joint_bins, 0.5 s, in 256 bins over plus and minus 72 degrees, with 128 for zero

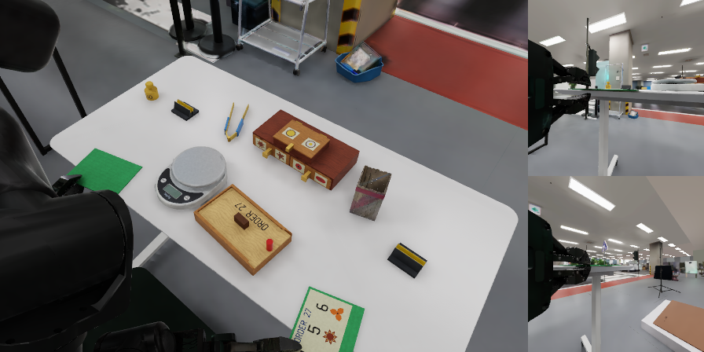R joints 29 -15 28 -95 -154 -56 72, 223 -373 1, 71 -70 0, 0 0 -100, 2. L joints 41 33 -31 -94 -39 35 69, 194 339 1, 97 26 0, 0 0 -100, 20. Camera 5 -475 805, 50 41 -76, 64 -77 0

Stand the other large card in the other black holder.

130 126 129 122 129 124 127 0 131 130 129 121 127 131 126 0
